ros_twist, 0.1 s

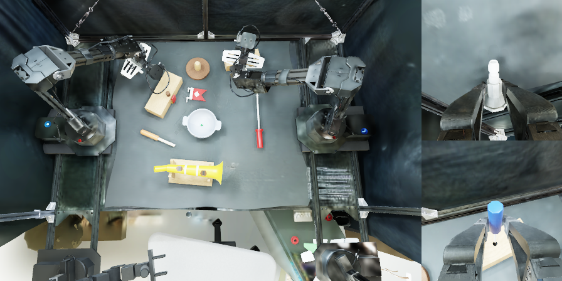R 309 -156 144, 88 -20 -43, -22 -97 -1, 15. L 270 297 44, 15 23 -96, -86 50 -2, 16. Camera -266 -8 1058, 21 -1 -98, -1 -100 1

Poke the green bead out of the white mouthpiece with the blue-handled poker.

right_twist: {linear: {x: 0.000, y: 0.000, z: 0.000}, angular: {x: 0.00, y: 0.00, z: 0.00}}
right_gripper: {position: 0.000}
left_twist: {linear: {x: 0.001, y: 0.001, z: -0.027}, angular: {x: 0.00, y: 0.00, z: 0.00}}
left_gripper: {position: 0.000}
